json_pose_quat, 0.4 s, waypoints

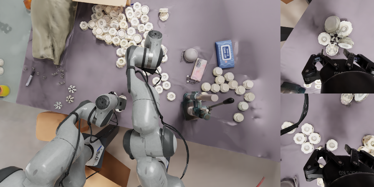R 641 -45 75, -34 9 -94, 25 97 0, 75. L 382 104 60, -2 -1 -100, 71 71 -2, 84. Camera 469 -99 1025, 0 6 -100, 19 -98 -6
{"right": {"position": [0.641, -0.045, 0.075], "rotation": [0.175, -0.124, -0.976, -0.024], "gripper": 0.075}, "left": {"position": [0.382, 0.104, 0.060], "rotation": [0.008, -0.382, -0.924, 0.010], "gripper": 0.084}}

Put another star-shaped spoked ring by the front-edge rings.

{"right": {"position": [0.632, -0.045, 0.123], "rotation": [0.095, -0.125, -0.988, -0.011], "gripper": 0.076}, "left": {"position": [0.383, 0.101, 0.031], "rotation": [0.010, -0.382, -0.924, 0.014], "gripper": 0.043}}
